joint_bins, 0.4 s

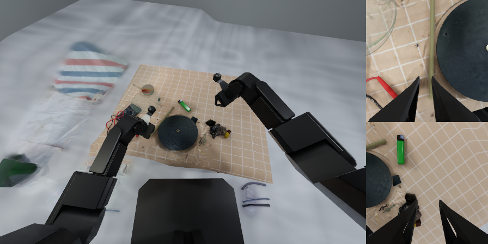R joints -32 24 33 -80 -37 14 77, 612 -164 112, 27 21 -94, 64 -77 1, 45. L joints 5 -16 -11 91 17 -20 -69, 502 187 24, 34 -20 -92, -52 -85 -1, 24. Torso joints 140. Base. Camera 215 26 592, 50 -1 -86, -1 -100 0

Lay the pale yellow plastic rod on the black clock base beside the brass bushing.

133 141 128 119 118 128 126 118 126 128 125 125 127 128 129 61 128 128 128 128
